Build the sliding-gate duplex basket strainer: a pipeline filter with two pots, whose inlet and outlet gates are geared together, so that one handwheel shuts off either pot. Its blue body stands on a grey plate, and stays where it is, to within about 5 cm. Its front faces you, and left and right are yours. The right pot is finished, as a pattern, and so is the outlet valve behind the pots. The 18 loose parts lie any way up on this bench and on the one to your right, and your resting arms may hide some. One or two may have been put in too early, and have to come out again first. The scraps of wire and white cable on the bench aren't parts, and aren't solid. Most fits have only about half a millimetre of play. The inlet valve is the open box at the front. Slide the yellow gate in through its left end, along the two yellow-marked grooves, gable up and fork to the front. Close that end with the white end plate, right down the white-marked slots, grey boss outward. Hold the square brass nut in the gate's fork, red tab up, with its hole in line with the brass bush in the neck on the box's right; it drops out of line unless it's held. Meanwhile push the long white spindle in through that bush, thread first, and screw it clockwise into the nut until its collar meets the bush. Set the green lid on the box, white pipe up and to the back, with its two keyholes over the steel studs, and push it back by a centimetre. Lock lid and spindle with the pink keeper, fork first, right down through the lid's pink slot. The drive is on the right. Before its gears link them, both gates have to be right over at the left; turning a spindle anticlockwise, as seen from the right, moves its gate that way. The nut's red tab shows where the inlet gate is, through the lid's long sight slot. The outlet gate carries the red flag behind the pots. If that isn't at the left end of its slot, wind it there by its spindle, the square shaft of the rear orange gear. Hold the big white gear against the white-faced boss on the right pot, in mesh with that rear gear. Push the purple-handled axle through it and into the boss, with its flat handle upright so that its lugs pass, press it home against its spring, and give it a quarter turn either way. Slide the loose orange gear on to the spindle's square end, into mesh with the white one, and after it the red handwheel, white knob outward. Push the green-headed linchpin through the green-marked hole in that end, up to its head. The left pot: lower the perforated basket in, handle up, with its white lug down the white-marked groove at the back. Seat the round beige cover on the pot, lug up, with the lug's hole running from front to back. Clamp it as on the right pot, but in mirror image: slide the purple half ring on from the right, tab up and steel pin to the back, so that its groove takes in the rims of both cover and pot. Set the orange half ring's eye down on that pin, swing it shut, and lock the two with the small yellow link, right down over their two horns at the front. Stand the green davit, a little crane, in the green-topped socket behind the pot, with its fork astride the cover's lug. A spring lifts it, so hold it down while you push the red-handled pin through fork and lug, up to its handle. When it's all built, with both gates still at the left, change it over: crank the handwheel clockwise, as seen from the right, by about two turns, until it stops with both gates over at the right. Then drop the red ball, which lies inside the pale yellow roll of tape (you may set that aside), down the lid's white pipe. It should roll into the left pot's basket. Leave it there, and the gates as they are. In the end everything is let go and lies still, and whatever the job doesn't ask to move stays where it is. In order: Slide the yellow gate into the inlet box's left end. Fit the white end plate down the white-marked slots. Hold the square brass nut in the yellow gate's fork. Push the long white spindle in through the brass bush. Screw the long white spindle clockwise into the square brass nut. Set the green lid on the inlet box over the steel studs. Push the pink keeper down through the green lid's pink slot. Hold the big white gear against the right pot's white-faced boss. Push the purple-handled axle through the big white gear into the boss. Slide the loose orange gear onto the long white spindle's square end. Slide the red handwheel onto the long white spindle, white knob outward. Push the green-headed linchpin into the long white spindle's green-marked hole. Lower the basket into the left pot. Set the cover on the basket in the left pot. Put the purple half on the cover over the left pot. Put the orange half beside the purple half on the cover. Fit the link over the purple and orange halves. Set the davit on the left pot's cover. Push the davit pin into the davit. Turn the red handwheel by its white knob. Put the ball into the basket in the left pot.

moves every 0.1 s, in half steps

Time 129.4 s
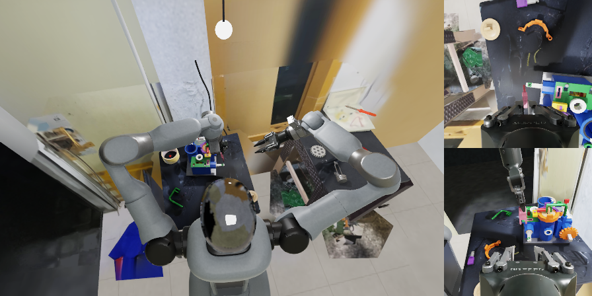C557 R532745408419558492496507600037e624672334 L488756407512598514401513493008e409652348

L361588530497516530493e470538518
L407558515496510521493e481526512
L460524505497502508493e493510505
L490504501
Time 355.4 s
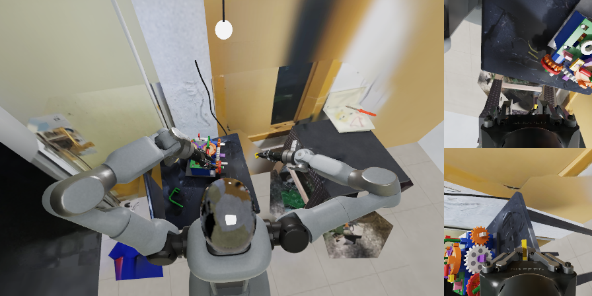C557 R537785422434561544564577490008e633689329 L485738383553584514459510591046e400634303

R328420405498480538493e510530497
R301376380500478550493e511540493
R291348343500470556493e511542491
R349362360501476546493e511536487
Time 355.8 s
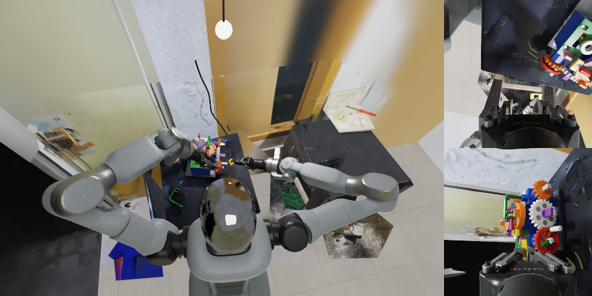C557 R501761398411534532535593498008e634696328 L485738383553584514459510591046e400634303

R401392391500484532493e509526489
R444432432500490520493e505514491
R478472470501494508494e502506498
R497496494
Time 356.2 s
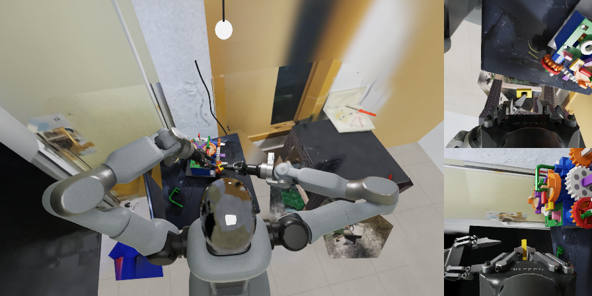C557 R490749386406523526524597500008e635699327 L485738383553584514459510591046e400634303

hold
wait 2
L510520503502500498500
L519534506504500496500
L520540498499500494500
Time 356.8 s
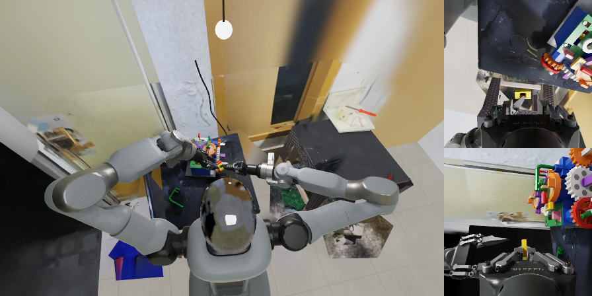C557 R490749386406523526524597500008e635699327 L487742385554582516459509591046e399634306

L514524498
L510520499
L512518503
L512518501
